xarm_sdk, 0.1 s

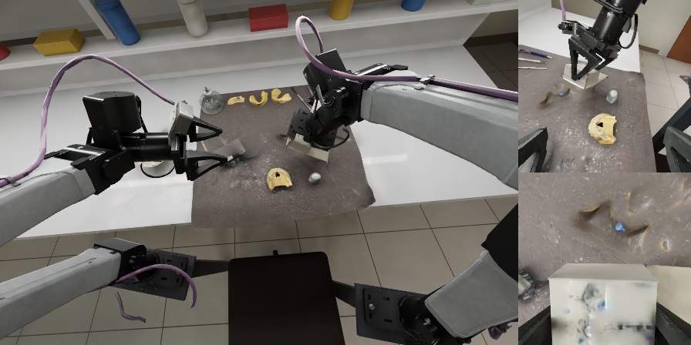R 373 -43 101, 22 31 -92, -11 -93 -34, 60. L 268 141 204, 32 -91 -28, -90 -38 21, 84. Camera 55 -5 557, 41 12 -91, 15 -99 -7
right.set_servo_cartesian([373.5, -42.6, 101.2, -159.7, -9.6, -10.5])
right.set_gripper_position(565)
left.set_servo_cartesian([268.2, 141.3, 204.1, 143.2, -69.4, -32.1])
left.set_gripper_position(801)

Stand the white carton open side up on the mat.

right.set_servo_cartesian([360.2, -27.2, 139.4, -141.9, -9.5, -12.9])
right.set_gripper_position(536)
left.set_servo_cartesian([267.3, 104.6, 208.1, 140.3, -81.5, -40.7])
left.set_gripper_position(798)
